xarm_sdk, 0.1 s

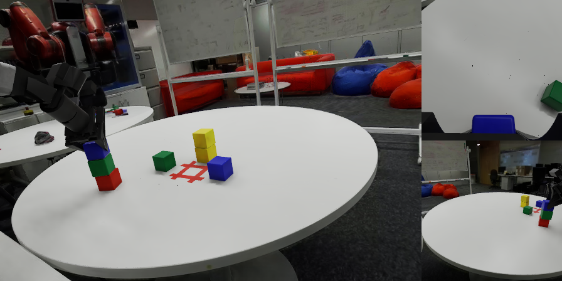R 403 95 124, 62 42 -66, 56 -83 0, 47. Camera 45 -583 328, 75 57 -32, 55 -82 -16
arm.set_servo_cartesian([402.8, 94.6, 123.7, -179.9, -48.7, 34.2])
arm.set_gripper_position(542)

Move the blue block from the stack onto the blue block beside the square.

arm.set_servo_cartesian([403.6, 93.1, 126.8, -179.9, -48.7, 34.5])
arm.set_gripper_position(28)
